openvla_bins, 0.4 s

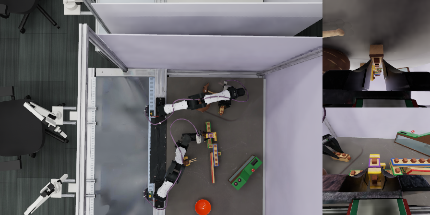R 340 199 1921, 100 -7 -3, 7 100 -2, 31. L 445 -8 1966, -1 27 96, 99 16 -3, 31. Camera 2009, -3 -2 -100

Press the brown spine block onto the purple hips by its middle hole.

128 128 128 128 128 128 0 122 155 92 120 123 119 0
